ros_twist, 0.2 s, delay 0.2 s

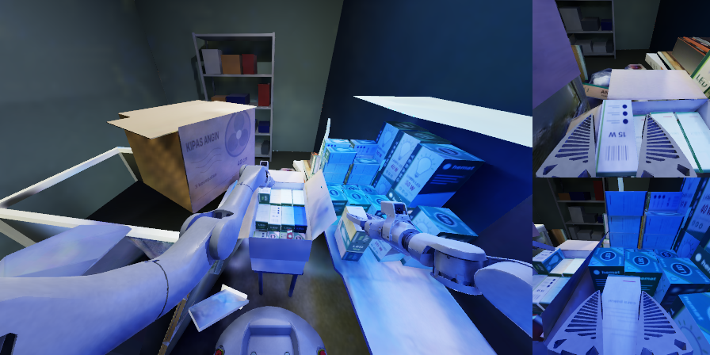R 483 -365 208, 83 -1 -56, -1 -100 -1, 71. L 807 24 132, 73 -9 -67, -12 -99 0, 91. Base. Camera 51 25 716, 81 0 -58, 0 -100 0

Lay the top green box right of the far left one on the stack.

right_twist: {linear: {x: 0.000, y: 0.000, z: 0.000}, angular: {x: -0.01, y: 0.00, z: -0.01}}
right_gripper: {position: 0.068}
left_twist: {linear: {x: 0.006, y: 0.001, z: -0.013}, angular: {x: 0.00, y: 0.00, z: 0.00}}
left_gripper: {position: 0.092}
cmd_vel: {linear: {x: 0.000, y: 0.000}, angular: {z: 0.00}}
